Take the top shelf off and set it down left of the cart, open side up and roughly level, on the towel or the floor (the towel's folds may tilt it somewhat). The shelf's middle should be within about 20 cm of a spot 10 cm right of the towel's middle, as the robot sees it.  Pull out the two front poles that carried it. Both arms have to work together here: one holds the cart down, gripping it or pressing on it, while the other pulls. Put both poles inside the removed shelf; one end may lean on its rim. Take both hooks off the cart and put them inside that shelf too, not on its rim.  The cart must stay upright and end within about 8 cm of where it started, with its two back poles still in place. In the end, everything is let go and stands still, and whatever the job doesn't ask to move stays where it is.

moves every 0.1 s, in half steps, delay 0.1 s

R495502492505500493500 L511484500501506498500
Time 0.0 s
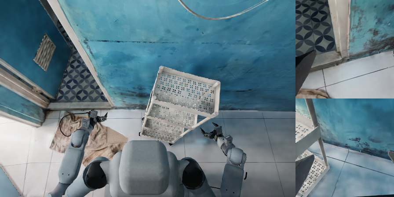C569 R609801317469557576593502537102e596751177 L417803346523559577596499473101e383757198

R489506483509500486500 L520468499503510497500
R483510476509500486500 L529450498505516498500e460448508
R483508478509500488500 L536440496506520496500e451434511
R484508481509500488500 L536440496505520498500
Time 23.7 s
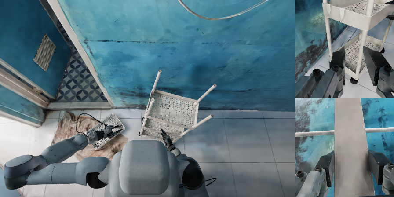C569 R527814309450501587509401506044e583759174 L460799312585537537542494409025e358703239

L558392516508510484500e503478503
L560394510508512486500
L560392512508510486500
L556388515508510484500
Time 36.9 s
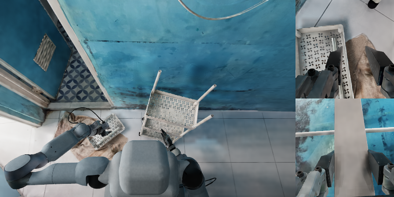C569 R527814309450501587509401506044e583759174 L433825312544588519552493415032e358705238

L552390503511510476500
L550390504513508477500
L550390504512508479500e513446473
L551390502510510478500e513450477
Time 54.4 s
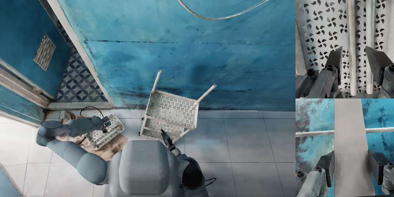C569 R527814309450501587509401506044e583759174 L412870319504600501559499419032e370720285

L581436523510522469500e489464485
L576438519509522471500
L576438520509522471500
L578440521509522471500
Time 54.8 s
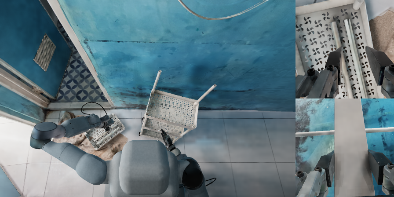C569 R527814309450501587509401506044e583759174 L428858323526597505544493410032e367714281

L578440521509522471500
L578438521509522471500
L577438523509522471500e495506490
L576440525510522469500e498512495
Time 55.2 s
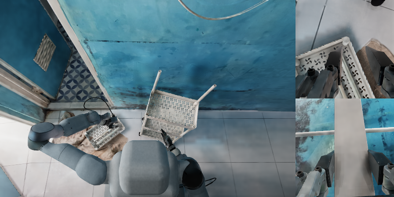C569 R527814309450501587509401506044e583759174 L444845326546589504526491404032e367712280

L576442525510520469500
L573444522509520471500
L578442521509522471496
L575442522509522471500
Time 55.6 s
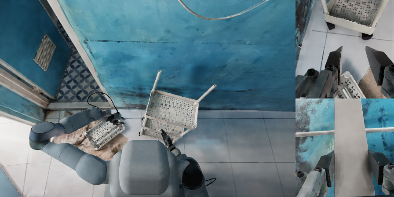C569 R527814309450501587509401506044e583759174 L460833330565576501509493401032e367714281

L575442522509522471500e516522525
L573444522509522471500e517526528
L575444522509522471500
L574444524509522471500
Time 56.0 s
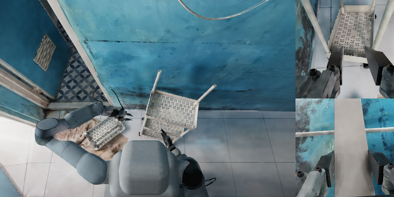C569 R527814309450501587509401506044e583759174 L474822333578562494493498400030e370717286

L557458520508516479500
L539474515506510485500
L519488507503504493500
L506498502
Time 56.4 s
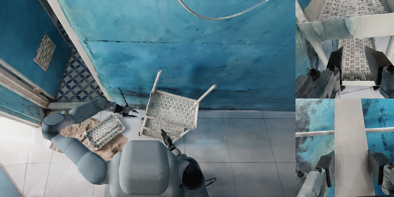C569 R527814309450501587509401506044e583759174 L486812337586549486481506402030e375720293

hold
Le499510497
Le499510497
hold
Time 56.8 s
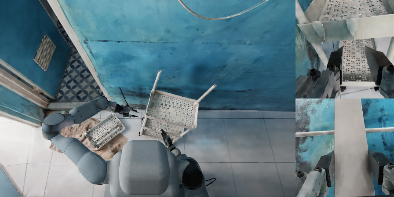C569 R527814309450501587509401506044e583759174 L487812337586549487481506402029e375720293

hold
hold
L512508496498500499494
L524516494498500499494
L531520491500500500493
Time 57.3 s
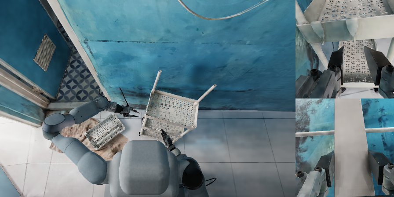C569 R527814309450501587509401506044e583759174 L487812337586548487481506402028e376721293

L531518492
L529514492
L526514493
L517510496500502500479
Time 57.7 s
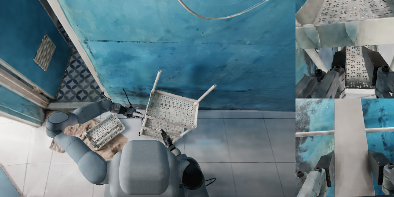C569 R527814309450501587509401506044e583759174 L494816336587548487482506402022e378723296

L508506497500502500479
L502502501500500500488
hold
L502488501
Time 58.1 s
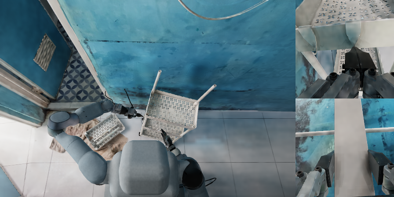C569 R527814309450501587509401506044e583759174 L495817335586548486481506402001e379724297

L501476503
L503464503
L502464505e486496486
L502476505e492502488
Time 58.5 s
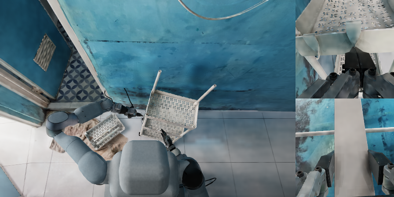C569 R527814309450501587509401506044e583759174 L495813335586549486481506402001e378722296

L503490503
hold
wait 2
L469502497499494504500
L439506496498488510500
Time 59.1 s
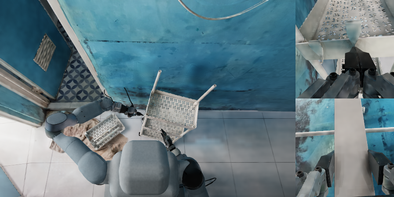C569 R527814309450501587509401506044e583759174 L495811335586549487482506402001e377722294

L449504498499490508500
L458508497498492506500
L445520498497490507500
L431528501498488510500
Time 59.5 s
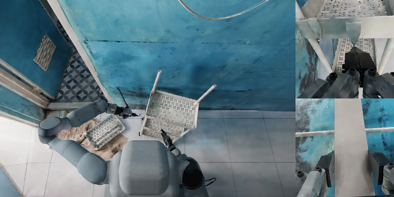C569 R527814309450501587509401506044e583759174 L484813335584553492488503401001e371720287

L437532502498488510500e476506457
L441540503498486510500e480512462
L444544502496486509500
L444546502496488509500
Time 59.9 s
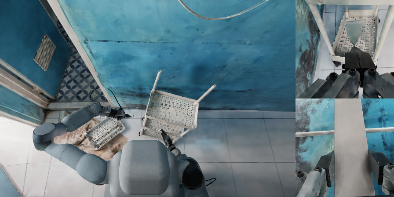C569 R527814309450501587509401506044e583759174 L471820335580559499497501400001e367721279

L443548504498488510500
L443550504498486510500
L442548501496486509500
L440550501496488511500
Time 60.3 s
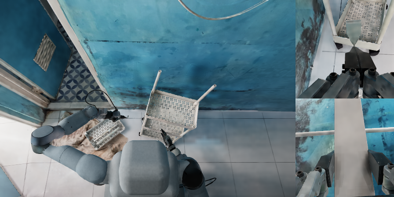C569 R527814309450501587509401506044e583759174 L462828336577564504505500400001e365721276

L441550503498488512500
L443550504498486510500e495514481
L440550501496486509500e495516481
L441548503496486509500
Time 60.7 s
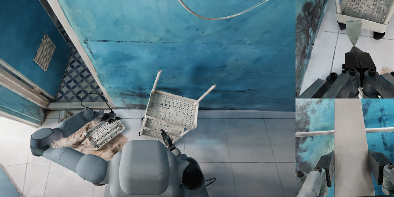C569 R527814309450501587509401506044e583759174 L449839336571570510515499401001e364722273

L442548506498488512500
L441550503498488512500
L440550501498488510500
L440550501496486509500
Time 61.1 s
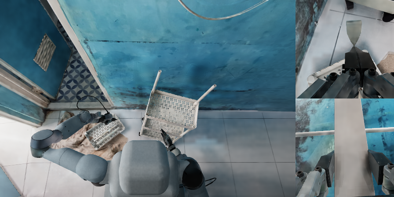C569 R527814309450501587509401506044e583759174 L437848337564575515524499403001e364724271

L439550502496486509500
L441548503498488512500
L444550502498488510500e502520494
L446550501496488509500e504524495
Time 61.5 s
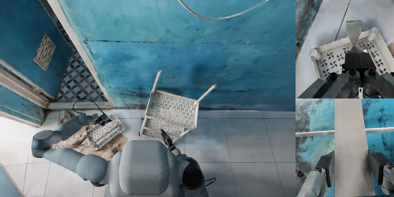C569 R527814309450501587509401506044e583759174 L426858337557580519533499406001e364726271

L444552502496488509500
L451554505499490508500
L456562503499490508500
L461564500497490507500
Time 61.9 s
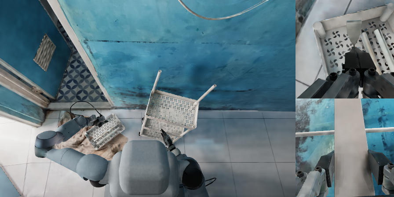C569 R527814309450501587509401506044e583759174 L416869338551583522540500408001e366731272

L475568499498496506500
L487574499
L494560498
L493542497e515536501
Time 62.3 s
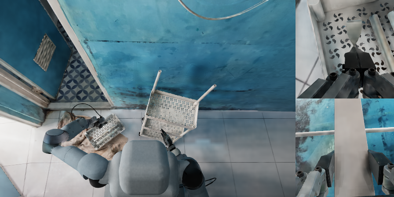C569 R527814309450501587509401506044e583759174 L412880338548585523543500410001e370738276

L493532502e511530498
L499520504500498500524
L499510502500498500524
L499502504500500500519
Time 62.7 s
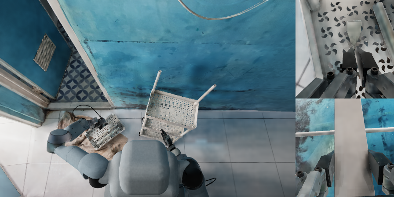C569 R527814309450501587509401506044e583759174 L412887337547585522543500410005e372744277

L501502503501500498506
L503484503
L500470500
L500448504
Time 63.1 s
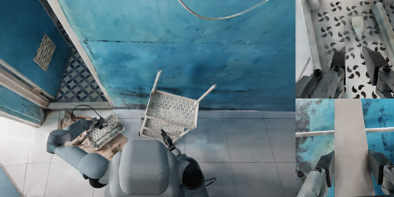C569 R527814309450501587509401506044e583759174 L411886337548585522543499410023e372743276

L504438506
L507454505
L507474503
L506490502
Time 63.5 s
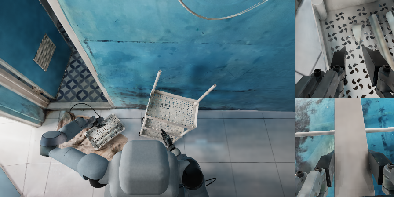C569 R527814309450501587509401506044e583759174 L411877337548585523543500410023e368736273

L500496504
hold
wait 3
L507482503503504499500
L514466503506510496500
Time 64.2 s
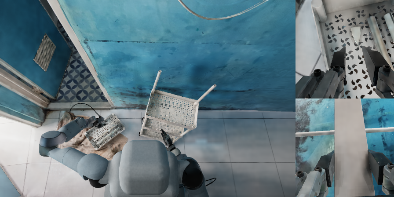C569 R527814309450501587509401506044e583759174 L411876338548585522543499410023e367736273

L544446508507514492500
L569434511507516492500
L593424514511518489500
L598424514511520489500
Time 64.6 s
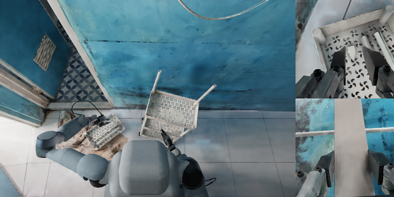C569 R527814309450501587509401506044e583759174 L419867339553582521535502406023e366732271

L598428514511520489500
L599426516511522489500e498500495
L596426513511522489500e500504496
L595426515511520487500
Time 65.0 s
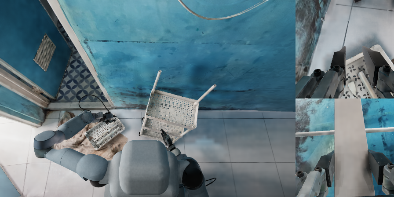C569 R527814309450501587509401506044e583759174 L440851342562576518519508402023e365729271

L595428510511520489500
L598426514511520489500
L598426512511522489500
L596426513511522489500
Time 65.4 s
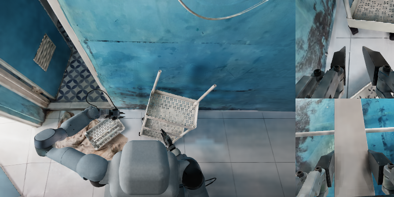C569 R527814309450501587509401506044e583759174 L459836344570570514506514401023e366730274

L595426515511520489500
L595426515511520489500e518518526
L592430512511522489500e520522527
L590432511511520489500
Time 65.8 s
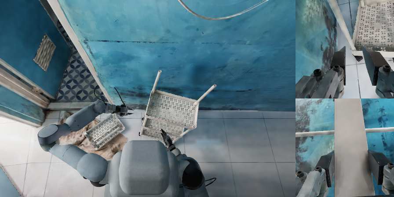C569 R527814309450501587509401506044e583759174 L478822347577564507492521403023e369731280

L567450509507514492500
L547464507506510496500
L520484503
L506494502
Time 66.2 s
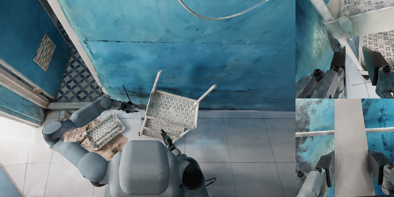C569 R527814309450501587509401506044e583759174 L490813349580560503484526405023e373733286

hold
hold
L510508502
L523518502
L530524499
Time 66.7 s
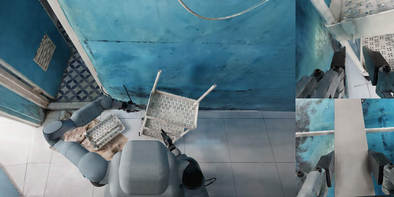C569 R527814309450501587509401506044e583759174 L492813349580560503484527405023e374733287

L529526496
L524522499
L522520500
L513514499498498499477
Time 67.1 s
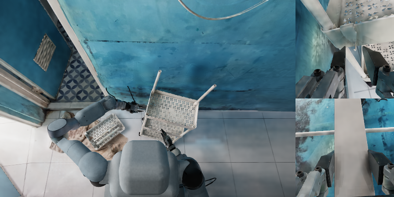C569 R527814309450501587509401506044e583759174 L498817350580560503483527405023e377736290

L507510498498498499477
L501506496500500500486
L501504498
L501490498
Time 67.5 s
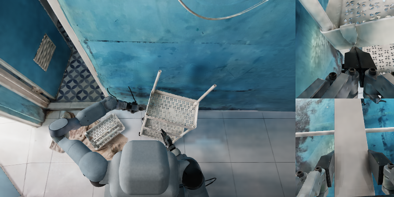C569 R527814309450501587509401506044e583759174 L499818350580559504484527405001e378737291

L501476498
L502464501
L507456505
L505472504
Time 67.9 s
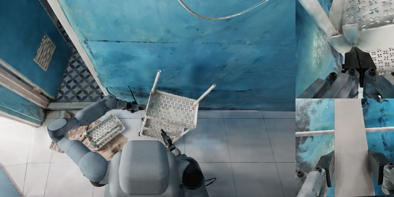C569 R527814309450501587509401506044e583759174 L498815349580560503484526405001e377736290

L503492499e498508495
Le500510496
hold
hold
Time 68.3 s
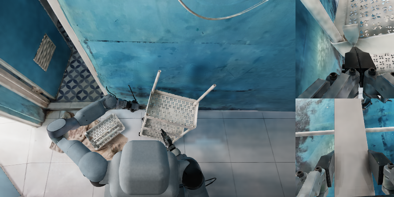C569 R527814309450501587509401506044e583759174 L499811350580560503484527405001e377736290

hold
L470502495497496501500
L441504492494490504500
L449506498496492505500
R501500498500500500530 L456510492497492503500
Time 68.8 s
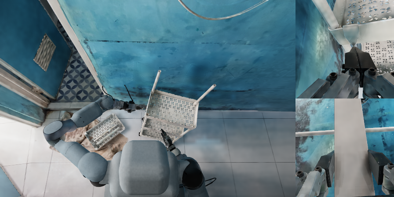C569 R527814309450501587509401506044e583759174 L492812350579561505487525404001e373734285

R501500498500500500530 L443518487494490504500
R500498500500500500527 L430524488493488506500
R497490501501500503510 L437530486493490506500
R498490499 L439536485493488506500e481502461
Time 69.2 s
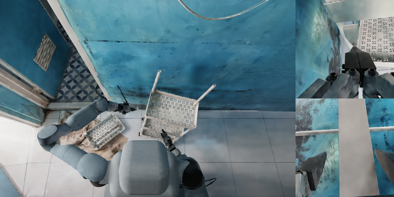C569 R527815309450502587508401507072e583758174 L480815348577564509493521402001e369731279

R501494498 L442538484493488506500e483504461
R506494490 L441538486494488504500
R510496480 L440538488496490505500
R511498476 L439542487495490507500
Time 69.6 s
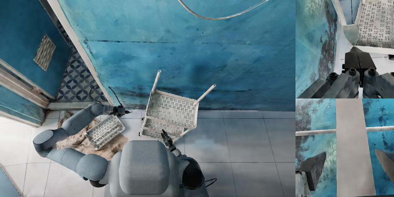C569 R528814308451501587509401506072e584757173 L469822345574567512500517401001e365731272

R511498476 L439542485493488506500
R514500475 L439542485493488506500
R511500476 L439542485493488506500
R511500476 L439542485493488506500
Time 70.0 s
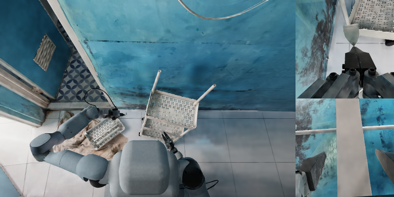C569 R531814303451501587509401506072e585754172 L457830342570570515508513401001e363729266

R511498476 L437544485493488506500
R510500478 L439542485495488507500
R510500478 L437542485495488507500
R510500478 L437542485493490506500e496506477
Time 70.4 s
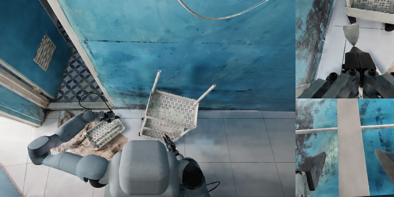C569 R533814299451501587509401506072e586750170 L445838339565574518515510402001e362728263

R510500478 L437542485493488506500e497508480
R509500482 L439542487496488505500
R508500484 L437542486493488506500
R506498485 L435542486493488506500
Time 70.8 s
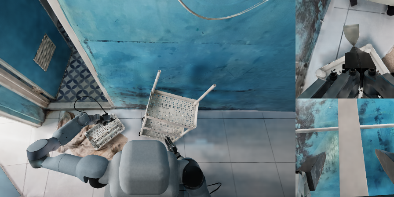C569 R535814295451501587509401506072e587747169 L434846336561576520522507403001e361729259

R506498485 L435542486495488507500
R507498488 L434544483493488506500
R507500488 L438542483493488506500
R503500493 L435542484495488507500
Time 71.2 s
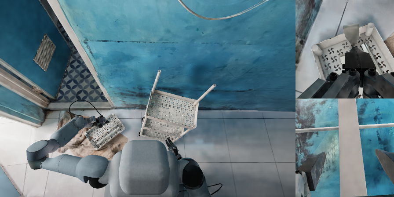C569 R537814293451501587509401506072e587746168 L421854333557580521530504405001e361729258

R500500496 L436542482493490506500
L435544484493490506500
L440548488495488507500
L446554486493488506500
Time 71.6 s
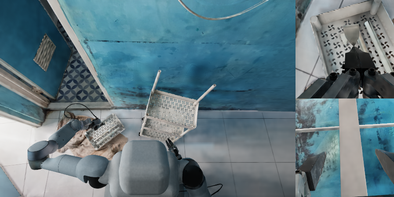C569 R537814292451501587509401507072e587745168 L409862330552582523537502407001e361730258

L450552485493490506500
L465562491496494505500e513540505
L481572495e520554510
L489568496
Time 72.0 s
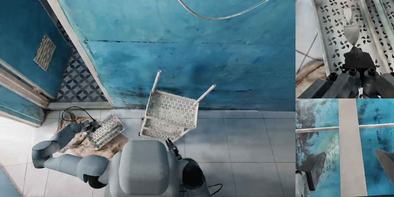C569 R537814292451501587509401506072e587745168 L401872329548585523542500409001e362735259

L486558497
L487552499
L494534498499500502524
L494516498499500502524
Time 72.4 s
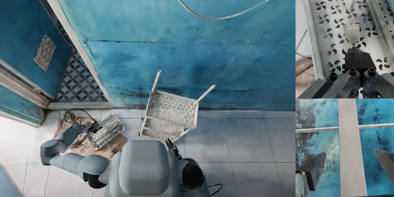C569 R537814292451501587509401506072e588745168 L401884328548585523543500410001e367744262

L496504500500500500519
L500502500500500500506
L500486500
L500470500
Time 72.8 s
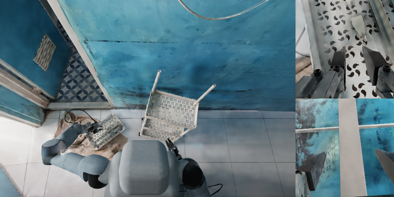C569 R537814292451501587509401506072e588745168 L400886328548585522543500410023e367746263

L499446504
L502430505
L504434506
L507442505
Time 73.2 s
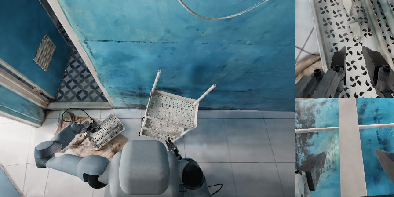C569 R537814292451501587509401506072e588745168 L399875327547585522543500410023e363737259

L507450503
L505456504
L505464504
L503470503
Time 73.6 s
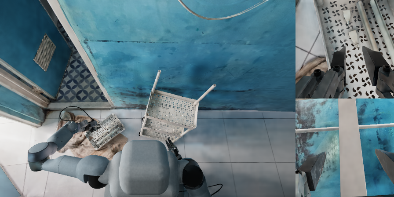C569 R537814292451501587509401506072e588745168 L400866327548585522543500410023e361731255

L500478504
L500482504
L500484504
L500486504
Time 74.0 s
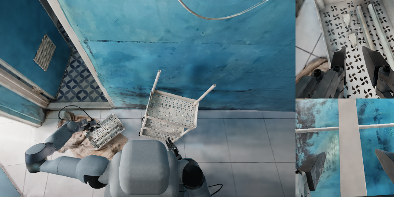C569 R537814292451501587509401506072e588745168 L400862327548585522543500410023e360728254

L499486504
L499486502
L499486504
L500490504
